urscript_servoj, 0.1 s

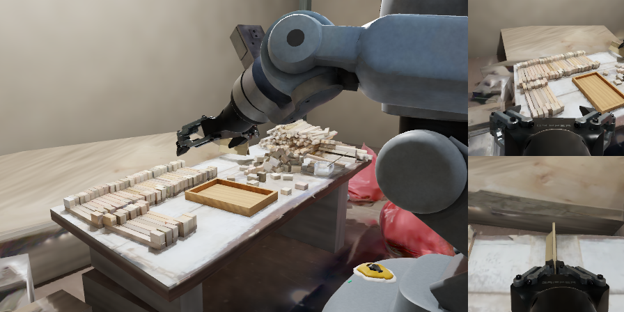R joints 2 61 -47 45 83 -34 14, 763 -280 68, 58 3 -81, 8 -100 2, 4. L joints 110 -78 -72 -136 -17 33 40, 303 329 235, 80 -22 -57, -27 -96 -1, 103. Camera -173 787 402, 64 -72 -26, -75 -66 -1
servoj([0.0326, 1.0670, -0.8150, 0.7802, 1.4517, -0.5897, 0.2392]) # right
rq_move(246) # right
servoj([1.9255, -1.3643, -1.2597, -2.3780, -0.3032, 0.5752, 0.7013]) # left
rq_move(0) # left

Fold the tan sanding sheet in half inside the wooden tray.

servoj([0.0373, 1.0050, -0.7766, 0.9561, 1.5025, -0.6379, 0.3516]) # right
rq_move(255) # right
